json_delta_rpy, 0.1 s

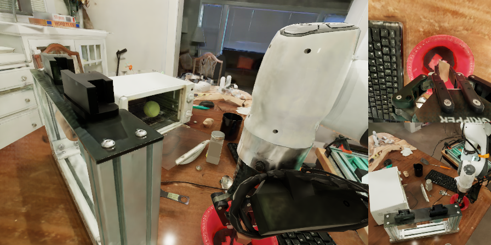R 414 337 62, -1 0 -100, 87 50 0, 21. Camera 466 588 384, 28 -85 -45, -93 -36 11

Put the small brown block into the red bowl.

{"arm": {"position": {"x": -0.3, "y": -0.1, "z": -7.4}, "grip": 0.00}}
